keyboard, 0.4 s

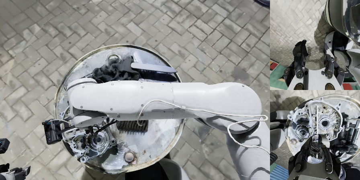R -180 631 70, -27 96 -9, -34 0 94, 18. L -395 632 -90, -15 98 15, 98 12 17, 53. Camera 765, -1 96 29, 100 1 0

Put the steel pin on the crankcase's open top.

R> d47 f2 w8 e2 L> x1
